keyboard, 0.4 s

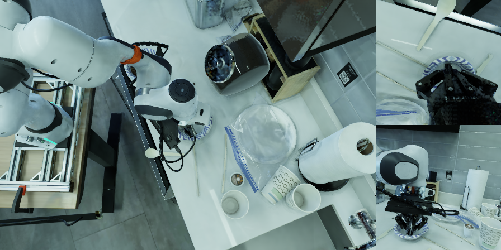R -20 1055 321, -1 100 0, -56 -1 83, 7. Camera 1071, 0 95 30, 100 0 0

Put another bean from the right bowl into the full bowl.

> a38 r48 w61 e4 x7
